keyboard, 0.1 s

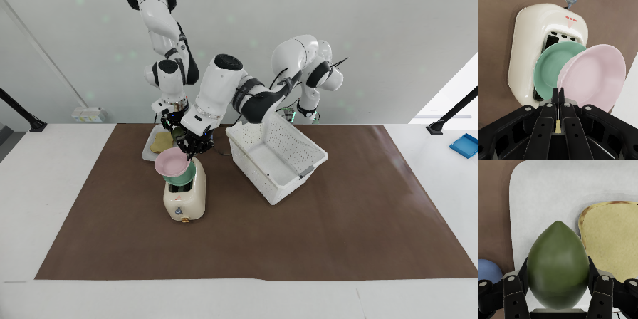R -294 705 662, -11 99 -7, -99 -11 6, 61. L -169 538 401, -43 89 -15, -84 -46 -29, 4. Camera 790, 1 81 59, 100 -1 0

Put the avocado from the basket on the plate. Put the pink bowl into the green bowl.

R> x40 L> x4
